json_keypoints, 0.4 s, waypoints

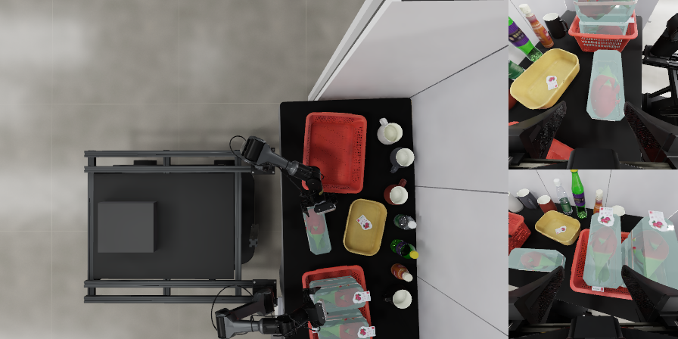R 216 -258 264, 66 19 -73, 26 -97 -1, 98. L 230 88 153, 21 -66 -72, -96 -27 -4, 99. Camera -14 244 2011, -2 1 -100, 100 -1 -2
{"right": {"points": [137.0, -280.4, 351.4, 201.2, -200.9, 265.0, 231.6, -315.2, 263.5]}, "left": {"points": [203.8, 167.2, 239.9, 172.4, 72.2, 151.0, 286.7, 104.6, 155.5]}}

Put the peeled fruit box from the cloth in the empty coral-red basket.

{"right": {"points": [132.2, -289.7, 350.9, 203.5, -216.3, 264.3, 223.5, -334.4, 263.4]}, "left": {"points": [189.7, 166.2, 235.4, 148.1, 73.3, 148.1, 264.9, 98.7, 147.3]}}
